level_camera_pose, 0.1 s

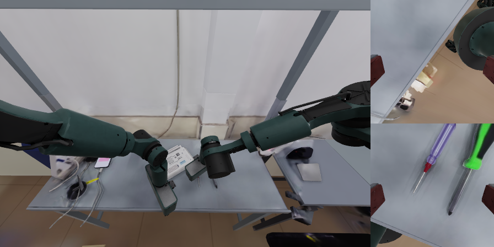R 77 555 266, 2 98 17, 84 -12 54, 86. L -92 552 154, -9 99 -6, 55 1 -84, 86. Base. Head 0 44. Camera 649, 0 69 72, 100 0 0
R519639317502598517584488554086 L477638289491599494555501416086 B500500500 E500500

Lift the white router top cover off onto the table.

R519639316502598517583488554086 B510503500
